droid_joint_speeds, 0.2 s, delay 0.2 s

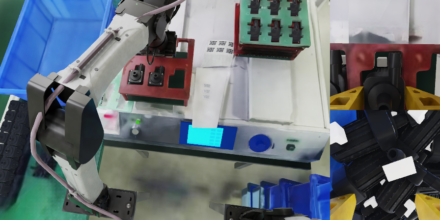R joints -79 91 79 -75 1 1, 56 -514 318, 0 -6 -100, -98 -19 1, 61. L joints -19 114 99 -55 -6 -18, 444 101 297, 37 0 -93, 1 -100 1, 40. Camera 54 6 880, 32 9 -94, 13 -99 -6

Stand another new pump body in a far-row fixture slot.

[-0.01, 0.00, 0.00, 0.00, 0.00, -0.01, 0.34, 0.00, 0.00, 0.00, 0.00, 0.00, 0.00, 1.00]
